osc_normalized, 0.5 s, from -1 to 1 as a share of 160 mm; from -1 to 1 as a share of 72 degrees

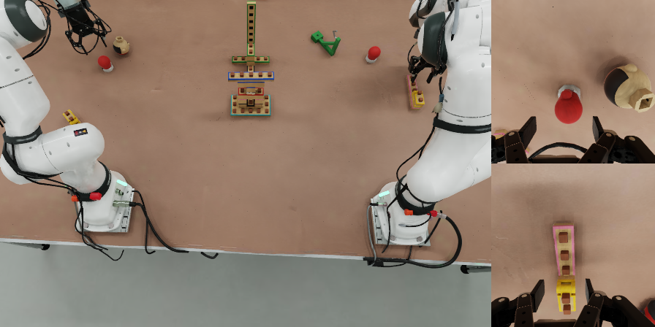R 478 -648 70, -37 1 -93, -2 -100 0, 59. L 560 649 87, -44 -26 -86, 52 -85 -1, 78. Camera -307 -3 1138, 36 2 -93, 5 -100 -1

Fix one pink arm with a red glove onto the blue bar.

[-0.087, 0.001, -0.225, 0.000, 0.002, 0.000, -0.32, -0.105, -0.070, -0.210, 0.000, -0.001, 0.000, -0.74]
